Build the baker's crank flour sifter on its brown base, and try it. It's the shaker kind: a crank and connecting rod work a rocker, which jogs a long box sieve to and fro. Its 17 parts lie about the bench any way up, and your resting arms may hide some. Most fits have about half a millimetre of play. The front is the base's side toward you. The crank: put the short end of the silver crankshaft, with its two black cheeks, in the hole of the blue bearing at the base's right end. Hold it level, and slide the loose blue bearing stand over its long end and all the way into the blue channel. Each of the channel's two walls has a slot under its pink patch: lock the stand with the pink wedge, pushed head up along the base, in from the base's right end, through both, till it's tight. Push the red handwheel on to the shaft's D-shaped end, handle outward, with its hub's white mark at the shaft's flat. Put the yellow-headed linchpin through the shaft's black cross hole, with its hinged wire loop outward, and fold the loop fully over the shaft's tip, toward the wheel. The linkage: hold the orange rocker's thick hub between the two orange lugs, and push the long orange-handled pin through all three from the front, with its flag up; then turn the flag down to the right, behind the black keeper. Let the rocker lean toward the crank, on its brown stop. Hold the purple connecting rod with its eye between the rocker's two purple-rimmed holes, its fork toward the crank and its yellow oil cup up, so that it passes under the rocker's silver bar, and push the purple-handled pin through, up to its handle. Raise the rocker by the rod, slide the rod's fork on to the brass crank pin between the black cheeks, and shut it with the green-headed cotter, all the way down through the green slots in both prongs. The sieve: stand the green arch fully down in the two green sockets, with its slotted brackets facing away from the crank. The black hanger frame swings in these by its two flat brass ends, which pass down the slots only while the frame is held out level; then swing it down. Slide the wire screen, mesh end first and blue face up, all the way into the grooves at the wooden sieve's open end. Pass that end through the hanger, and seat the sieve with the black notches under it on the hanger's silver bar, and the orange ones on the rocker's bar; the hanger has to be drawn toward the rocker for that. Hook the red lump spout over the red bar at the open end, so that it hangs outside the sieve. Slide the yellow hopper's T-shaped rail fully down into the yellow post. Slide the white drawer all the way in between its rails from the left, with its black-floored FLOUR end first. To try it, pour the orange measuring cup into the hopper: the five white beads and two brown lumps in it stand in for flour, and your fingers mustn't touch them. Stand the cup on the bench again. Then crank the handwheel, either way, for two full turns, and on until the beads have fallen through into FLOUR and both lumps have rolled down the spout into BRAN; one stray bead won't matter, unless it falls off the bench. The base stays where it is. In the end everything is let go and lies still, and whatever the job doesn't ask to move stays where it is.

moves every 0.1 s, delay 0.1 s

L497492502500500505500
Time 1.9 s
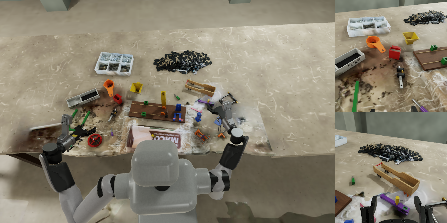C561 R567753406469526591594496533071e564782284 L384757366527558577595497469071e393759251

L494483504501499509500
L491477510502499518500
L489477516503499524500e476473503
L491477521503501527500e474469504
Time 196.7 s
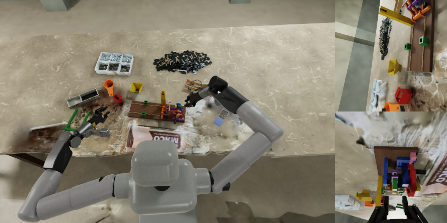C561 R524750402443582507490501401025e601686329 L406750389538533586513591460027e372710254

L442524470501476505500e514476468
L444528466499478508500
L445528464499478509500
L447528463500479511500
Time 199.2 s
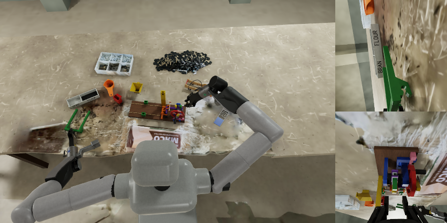C561 R524750402443582507490501401025e601686329 L348778369464527589503596472021e372702254

L499501505
L500501502
L500500502500500500489
L500500502500500500489
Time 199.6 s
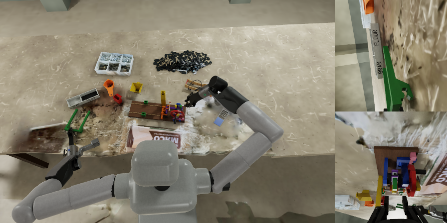C561 R524750402443582507490501401025e601686329 L348778371464527589503596472019e371703256

L500500502500500500483
L500501501500500500487
L500502500499500500488
L500502500499500500488
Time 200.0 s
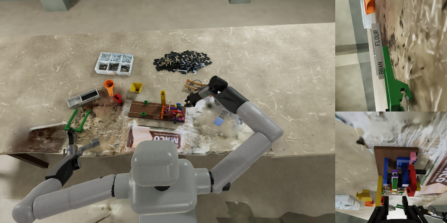C561 R524750402443582507490501401025e601686329 L347778372464526590503596473013e371703256

L500502499499500500488
L500502499
L500502499
L501502499
L501502499
L500502499
L500502499
L500502499
L500502499
L500502499
L500502499
L500502499
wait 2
L501494500
L501487500
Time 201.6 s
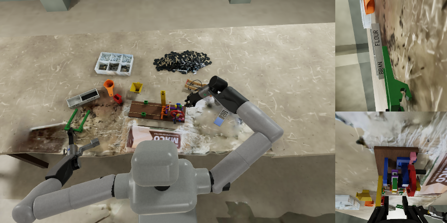C561 R524750402443582507490501401025e601686329 L347778372464527589502596472013e371703256

L501479500
L500474502
L500474504
L500477504
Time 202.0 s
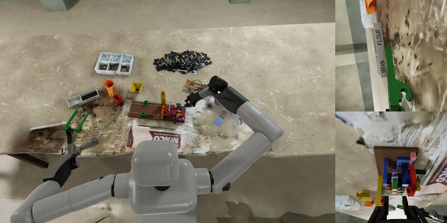C561 R524750402443582507490501401025e601686329 L347773370464529588503595470012e373701251

L501484504
L501489504
L501492504
L500492503
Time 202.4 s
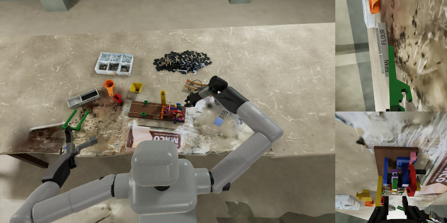C561 R524750402443582507490501401025e601686329 L348770371464529589503595470012e374700249

L500492503
L501492503
L501492504
L501492504
L500492504
L500493504
L500493503
L500493503
L500493503
L508488506501503498490
L515482508499506496490
L531475517499512494490
L543471524499517492490
L554470529499521492490
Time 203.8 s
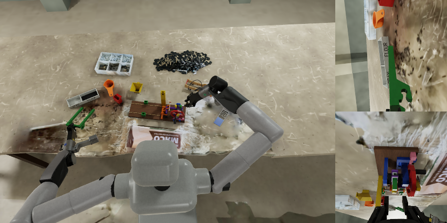C561 R524750402443582507490501401025e601686329 L357765375478535591507594466012e375699247

L557470529499523493490e496498511
L560471528498525496490e493500517
L560474526497526499490
L561473524497527502490
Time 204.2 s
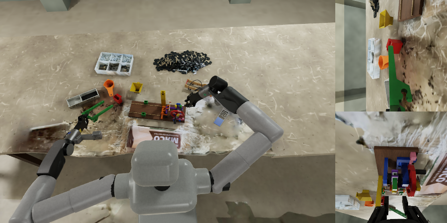C561 R524750402443582507490501401025e601686329 L381756386513541590503591458012e373699252

L562472523498528504490
L562470521499528507490
L562471520499528510490
L560471518500527513490
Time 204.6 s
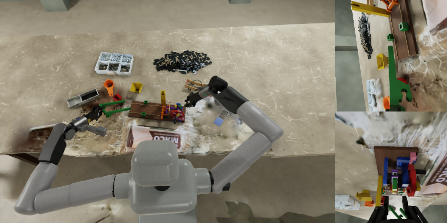C561 R524750402443582507490501401025e601686329 L406749393544550575478586455012e369706265

L559472517501526515490
L555473516502524517490
L553473515503523519490
L549475513504521521490e518514567
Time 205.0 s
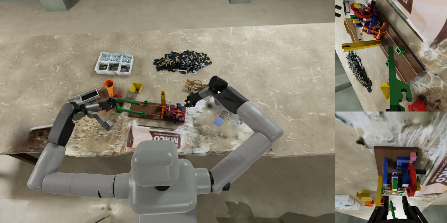C561 R524750402443582507490501401025e601686329 L427742399553565554443575466012e369713288

L547476513505520522490e524506566
L546479512505519522490
L543480512506517524490
L540482512507515525490
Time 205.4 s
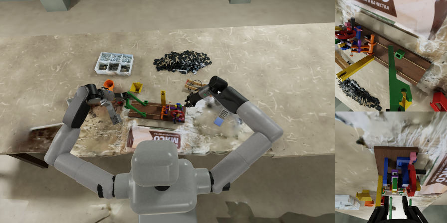C561 R524750402443582507490501401025e601686329 L443737403540581543414549487012e377713312

L538484512508514526490e530448534
L531487512509511526490
L527490511509509526490
L520499507506507518490e525466513
